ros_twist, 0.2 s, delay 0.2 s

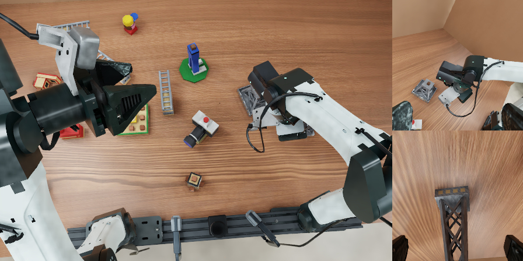R 257 -227 94, 6 -45 -89, 100 -1 7, 78. L 211 128 477, 44 -85 -29, -73 -53 43, 63. Camera -4 50 883, 31 -1 -95, -7 -100 -1

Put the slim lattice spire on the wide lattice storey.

right_twist: {linear: {x: -0.007, y: -0.015, z: -0.023}, angular: {x: -0.02, y: 0.04, z: 0.02}}
right_gripper: {position: 0.077}
left_twist: {linear: {x: 0.000, y: 0.000, z: 0.000}, angular: {x: 0.00, y: 0.00, z: 0.00}}
left_gripper: {position: 0.063}
